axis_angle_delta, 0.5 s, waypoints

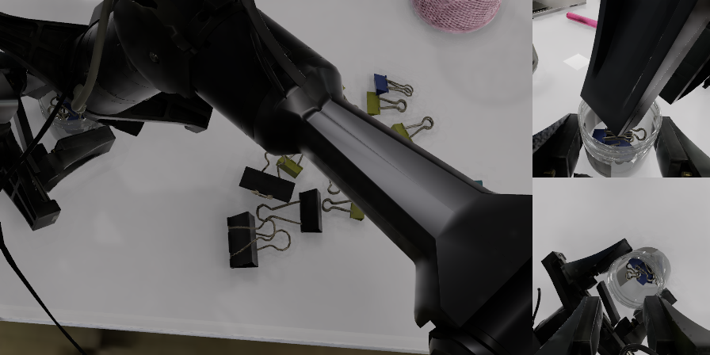R 340 122 86, 16 42 -89, -15 -88 -44, 30. L 353 126 28, 50 -76 -41, -83 -56 2, 50. Camera 10 1 853, 34 -3 -94, 5 -100 5

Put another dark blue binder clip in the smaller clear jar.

right position: 0.2 0.1 0.6; rotation: 0.51 -0.86 0.06 1.5; gripper: 3.1
left position: 0.0 0.0 0.0; gripper: 4.4
